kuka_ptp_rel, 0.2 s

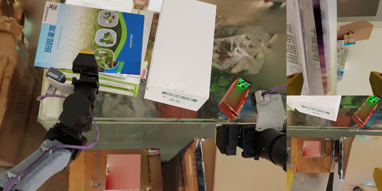R joints -13 78 98 -83 -7 -11, 280 -302 305, 46 2 -89, 1 -100 -2, 93. L joints -29 112 62 49 -25 -90, 508 51 213, 100 -8 -2, 1 -1 100, 75. Camera 148 -8 856, 37 -12 -92, -5 -99 11

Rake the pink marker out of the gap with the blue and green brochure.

L: PTP_REL {A1 0.00, A2 0.00, A3 0.00, A4 -0.05, A5 0.08, A6 0.00}
L: GRIP(70.7)
